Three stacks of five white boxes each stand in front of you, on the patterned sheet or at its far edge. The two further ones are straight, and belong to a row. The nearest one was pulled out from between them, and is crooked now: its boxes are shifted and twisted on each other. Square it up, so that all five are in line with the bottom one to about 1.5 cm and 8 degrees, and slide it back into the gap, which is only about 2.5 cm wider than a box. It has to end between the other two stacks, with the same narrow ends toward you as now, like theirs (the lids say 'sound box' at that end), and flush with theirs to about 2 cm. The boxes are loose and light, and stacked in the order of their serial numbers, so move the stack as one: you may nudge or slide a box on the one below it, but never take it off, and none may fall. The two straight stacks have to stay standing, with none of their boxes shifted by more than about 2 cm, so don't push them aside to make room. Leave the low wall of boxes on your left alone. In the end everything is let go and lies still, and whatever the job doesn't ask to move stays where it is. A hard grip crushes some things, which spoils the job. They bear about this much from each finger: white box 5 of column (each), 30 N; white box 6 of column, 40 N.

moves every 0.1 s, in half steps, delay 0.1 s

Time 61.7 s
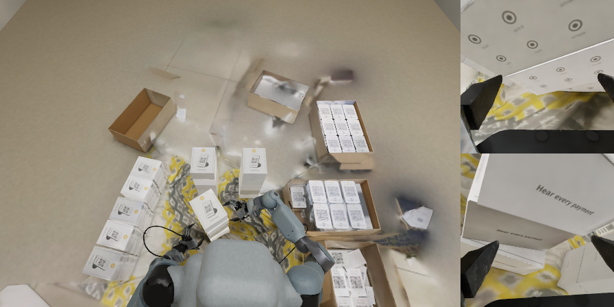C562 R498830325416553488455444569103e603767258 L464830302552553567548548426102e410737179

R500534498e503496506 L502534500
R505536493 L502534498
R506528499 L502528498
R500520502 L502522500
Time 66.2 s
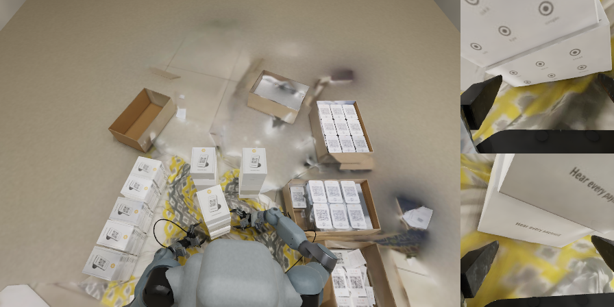C562 R506859322415553505469444577103e606765257 L468858307563552557533548419102e410756199

R495514495 L501518494
R497514494 L503514494
R495512495 L501514496e489500509
R495512493e500494518 L501514494e487498512
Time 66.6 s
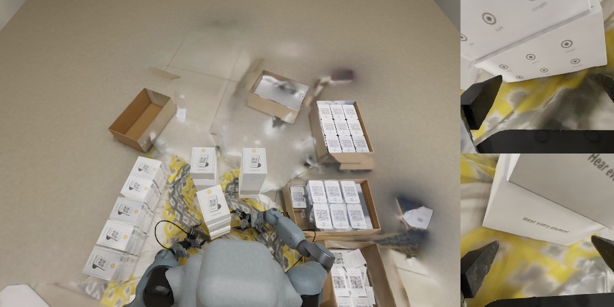C562 R506862322416553504469444577103e605765258 L468861306563553557534548419102e410757200

R495512491e503492522 L499516492
R501512492 L499512494
R504506498 L500506498
hold
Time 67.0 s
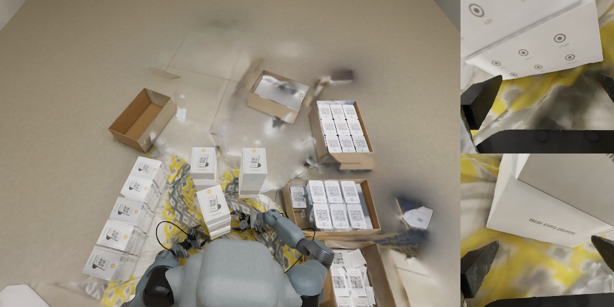C562 R505864320415553504468445577103e605764260 L468864305562553557534548419102e409757202

hold
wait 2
R489500495 L513500504
R479500493 L522498511
R470500490 L528498515
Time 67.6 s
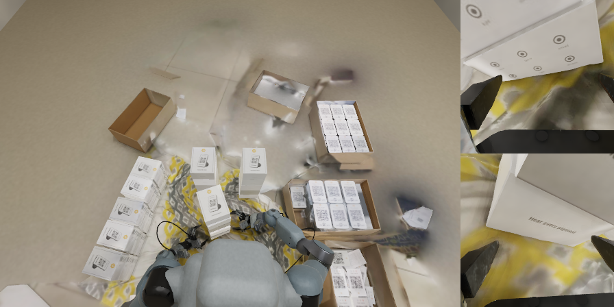C562 R504864321416554504468445577103e605765260 L470864305562553557534548419102e410758202

R466498486 L528496515
R470498488 L526496513e497504510
R474496487e501496510 L522494511e493502511
R489496493500504500500e511490507 L518494512502506500500
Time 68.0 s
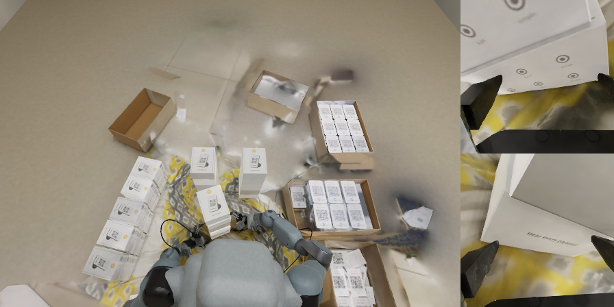C562 R500864319416554504469445577103e604765260 L474864307562553557534547419102e411759203

R501494496500506502500 L520492516502510500500
R510492501500510502500 L527492525502514500500
R515494504500514502500 L532492532502518498500
R517494508500516502500 L535492536502520498500
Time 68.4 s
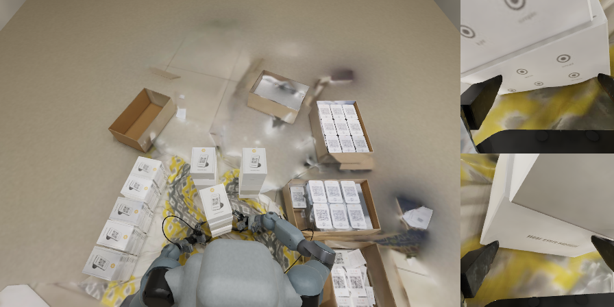C562 R503864321417554511474444579103e607763259 L477864311566554553528548417102e409761208

R517494506499516504500 L533492538502520498500
R515494508499516504500 L533494538502518498500
R515494510500516502500 L533494538502518498500
R513494510500514502500 L533494538500518498500e492512566
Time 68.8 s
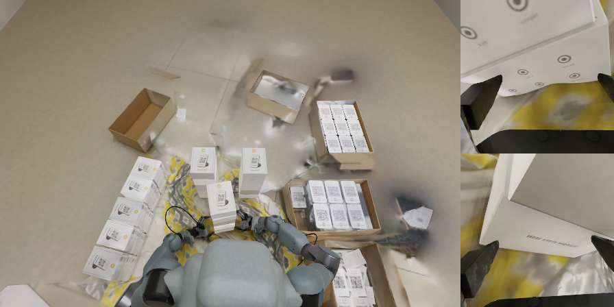C562 R509864325419554522485444582103e610762255 L482864318572553544517548414102e409765219

R513494510498514502500e511494491 L533494538500518500500e490510568
R510494515500514502500 L531494540502518500500
R510494517500512502500 L531494540502516498500
R505494522501510504500 L528496543502514498500
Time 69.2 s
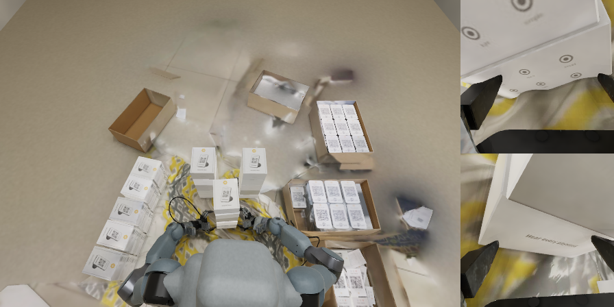C562 R515864329422554531494444583103e613761252 L487864326577554535507548412102e409768231

R504494528500510502500 L528496543500512498500
R498496533500506502500 L522496546500508498500
R491494537 L514496547e505502554
R487494542 L510496545e502500550
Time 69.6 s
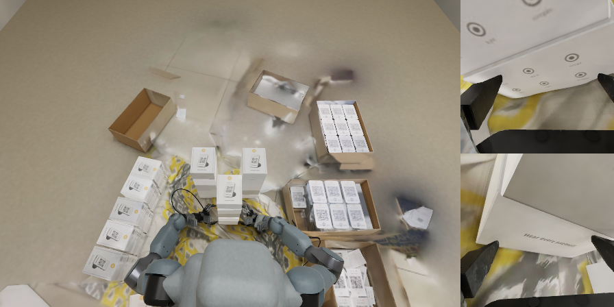C562 R518864336424554536499444583103e612762254 L490864336579553530501548412102e412770243

R483494544 L508496545
R483494544 L508496545
R486494546 L508496545
R484494536 L508496535
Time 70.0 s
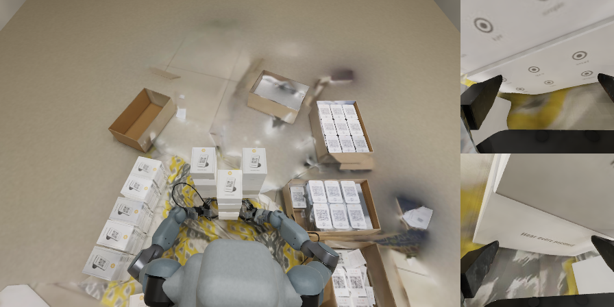C562 R518864344424554536499444583103e608763258 L490864344579554530501548412102e413770250

R485494528 L509496525
R493496511 L501500510e495494523
R500500502 L494504501e488490518
R514500480498500502460 L479504478500504500460
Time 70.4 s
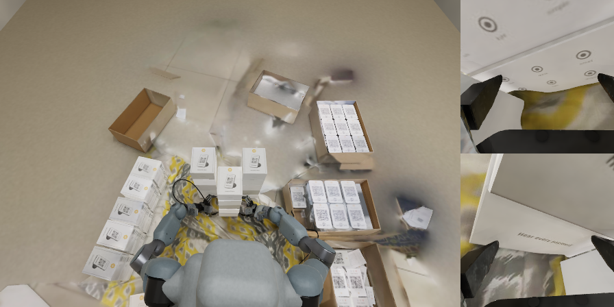C562 R518864349423553536499444583103e607763260 L490863348580552530501548412102e413770254

R526500464498500500460 L465504462500502502460
R529496442500506500460 L467496444500492502460
R519488431500512500460 L479488430500484500460
R507486429498512502460 L491484431498484498460
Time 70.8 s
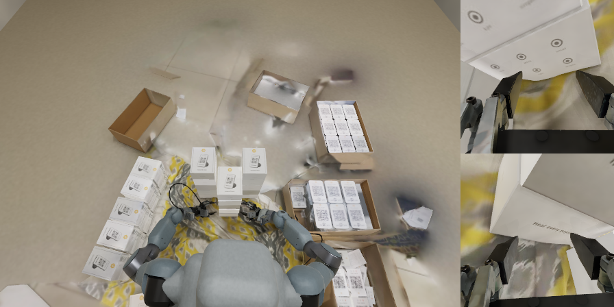C562 R524863342425554539502444583056e612761255 L484863341578553533504549413055e408767248

R495478430501514504460 L499480432498482498460
R491476429500516502466 L504474433500478498467
R487480433498512502479 L508480436500482498481
R475478449498514502494 L520480447500482500495
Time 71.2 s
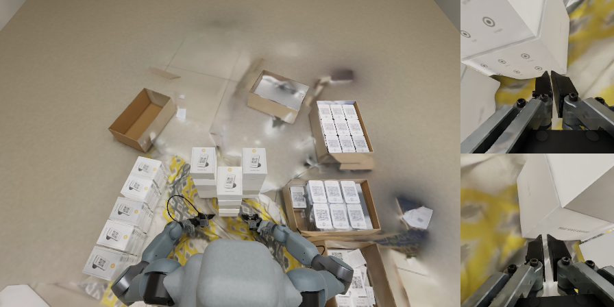C562 R525860329429553547512444582004e619758242 L483860329573553544517548414002e402763231

R471476461500516500500e502502449 L524476463500478500500e496484440
R467478462500514502500e496504452 L530476464500482498500
R469482478501512504500 L529484476500488498500
R471488492500508502500 L527488491500490498500
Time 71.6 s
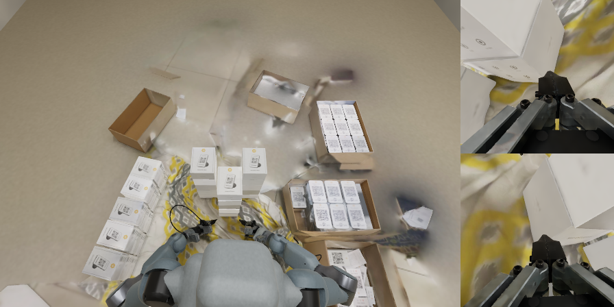C562 R521856322435553554520444580000e620757234 L487856322566553553528548417000e402761220

R471490498 L524490497500492500500
R476490499500504502500 L520492497500494500500
R484494498 L514494498
R484496502 L510498501
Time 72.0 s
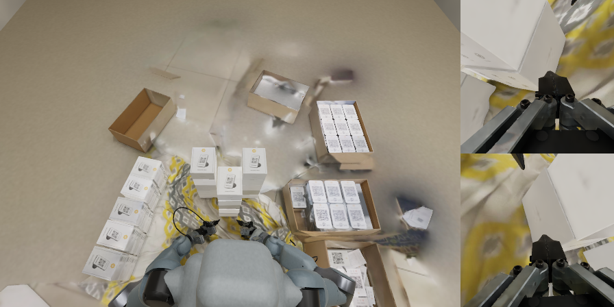C562 R517855321437553556524444579000e618759232 L491855321563553557533548419000e404762217

R489498507 L507500507
R487498510 L509500509
R489500511 L507500511
R493500507 L503502506
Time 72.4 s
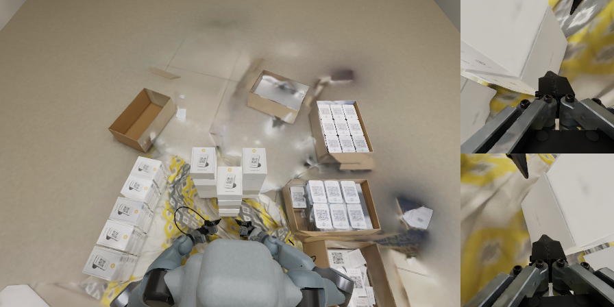C562 R515855323437553557524444579000e617760233 L493854323563552557533548419000e405762217

R496500502
hold
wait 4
R501500524 L501500522
R504500550 L502500546
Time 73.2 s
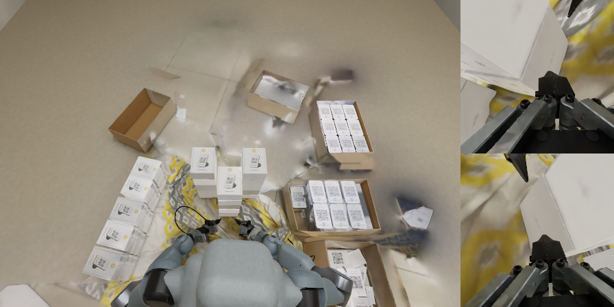C562 R514855324437553556524444579000e617760234 L494855324563553556533548419000e406763219

R505496556 L503498552
R504496546 L499498542
R499500540 L499500540
R500498546 L498498547
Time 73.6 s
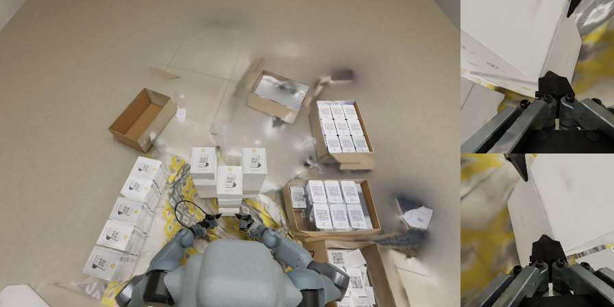C562 R514855333436553556524445580000e614762239 L494855333563553556532548418000e408766224

R502496550 L498498549
R502498550 L498498547
R500498550 L498498549500498500500
R500498550 L498498549
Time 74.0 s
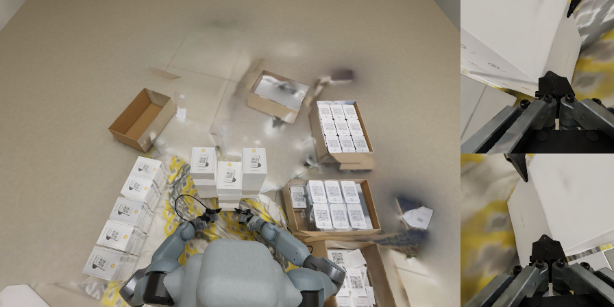C562 R514855341436553556524444580000e612764243 L494855341563553556533548418000e410768230

R502496550 L498498549
R502496550 L498498549
R502498550e478512521 L498498549
R502498546500498500500e478510519 L499498542502498500500
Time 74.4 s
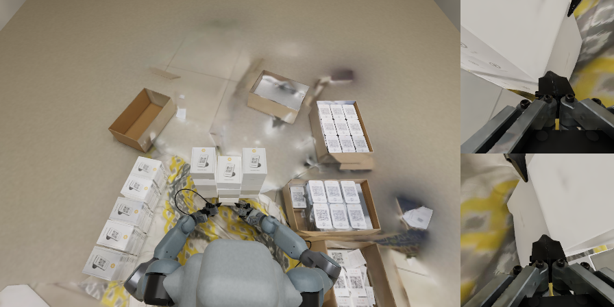C562 R514855351436553556524444580000e608765248 L493855351563553557533548419000e413771236

R504498532 L500498528e516508512
R506498530 L501498522
R501498526 L499498522
R499496526 L499496524
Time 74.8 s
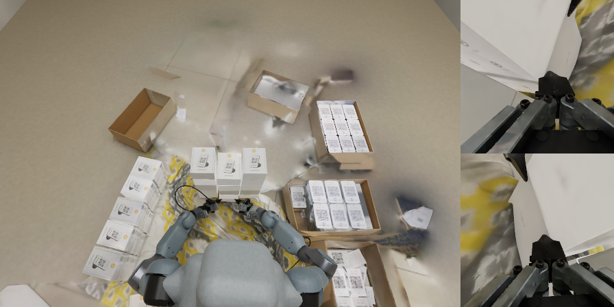C562 R514855357436553555523445580000e606767251 L493855356562553557534548419000e415772239

R501496522 L501496520
R500498516 L500498516
R502498514 L502498514
R500498514 L502498514
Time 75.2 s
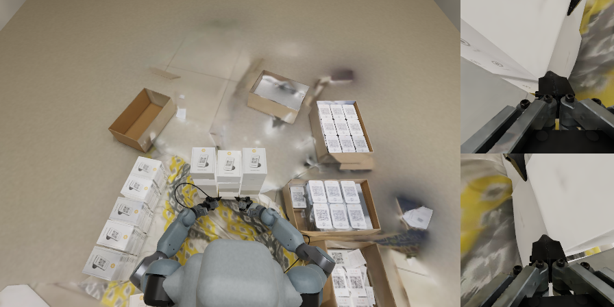C562 R514855360436553555523445580000e604767253 L493855359562553557534548419000e416772242

R500498516 L502496514
R500498514 L502496512
R501498510 L503498506
R501498504
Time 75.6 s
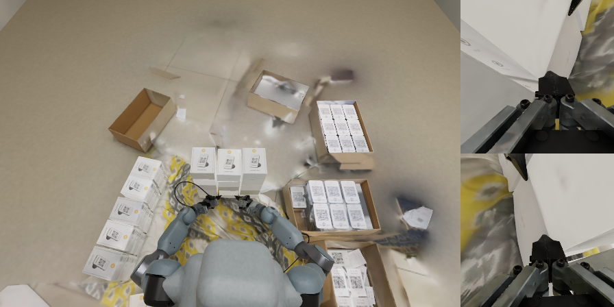C562 R514855362436553555523445580000e603767255 L493855361562553558534548419000e416773243

R500496502
R500496502
R500496502
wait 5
R502498488 L500498486
R503496473 L500496472
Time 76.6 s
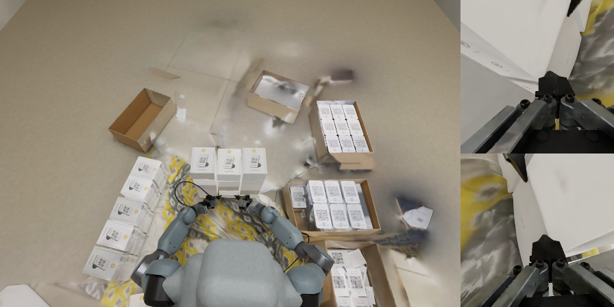C562 R514854362436553556523444580000e604767254 L493854361562553558534548419000e416772243

R512490450500500500540 L488488449500500500540
R520484435500498500540 L476480437500498500540
R521486441500498500538 L477482442498498500537
R523478447500500500540 L477476446498500500540
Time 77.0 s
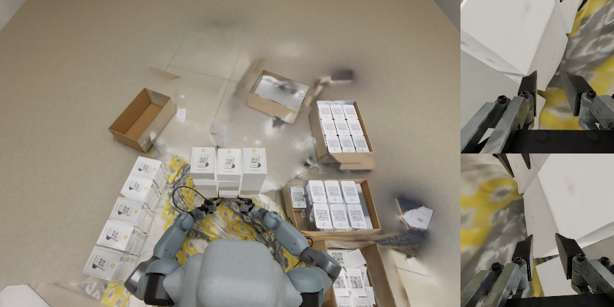C562 R517852353436553556523444580033e610764248 L491852352562553558534548419033e411770235

R527470444500500500540 L469466447500500500540
R529470446500500500540 L467466448500500500540
R517480460498500500535 L479478462500500500535
R523474459498498500522 L473472463500500502522
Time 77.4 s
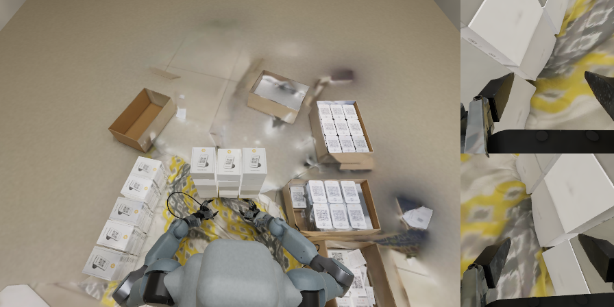C562 R523846344436553556523444579085e619758240 L485846342562553558535548419085e404764226

R534462453500498500511 L462460456500500500510
R531470462e531468462 L467466464
R515480474e515484472 L483478476
R504492485 L495488489
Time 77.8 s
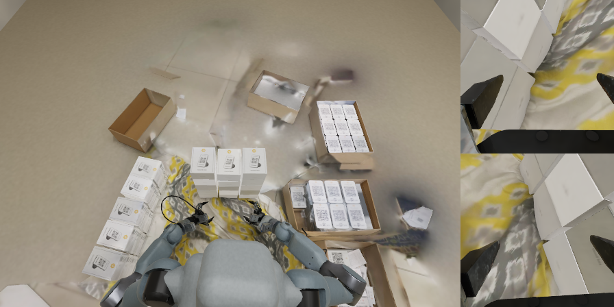C562 R529840337436553556523444579101e625752235 L479841335562553558535548419100e398758220

R503502492 L497496494
R497504494
R497504494
R499502496
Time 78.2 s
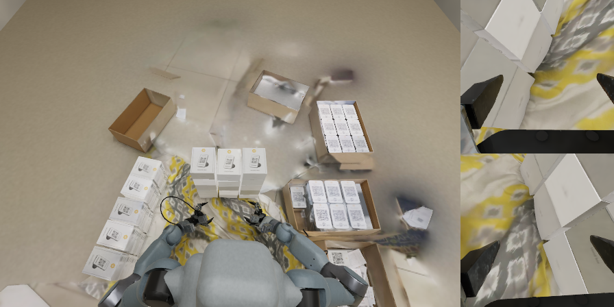C562 R530839336436553556523444579101e625752233 L479840334562553558535548419100e397756219

hold
hold
hold
hold
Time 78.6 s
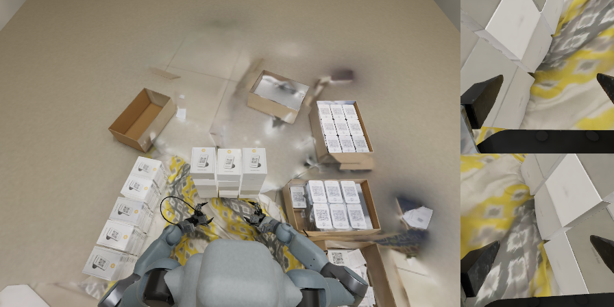C562 R530839336436553556523444580101e625752233 L479840334562553558535548419100e397756219

hold
hold
hold
hold
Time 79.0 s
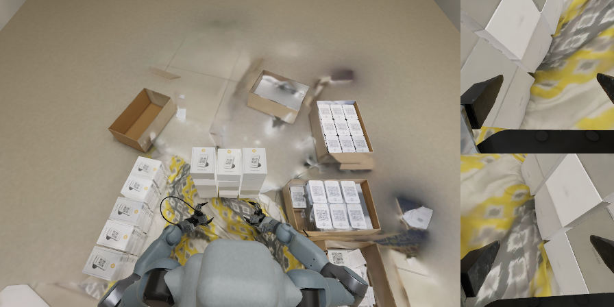C562 R530839336436553556523444580101e625752233 L479840334562553558535548419100e397756219

hold
hold
hold
hold
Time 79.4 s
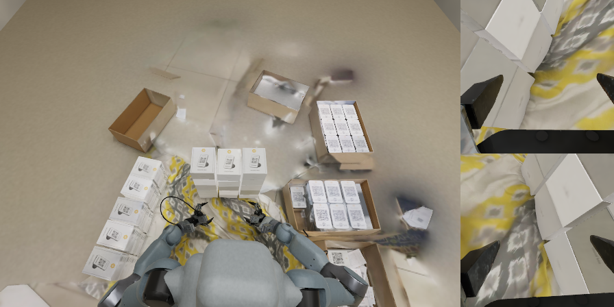C562 R530839336436553556523444580101e625752233 L479840334562553558535548419100e397756219

done
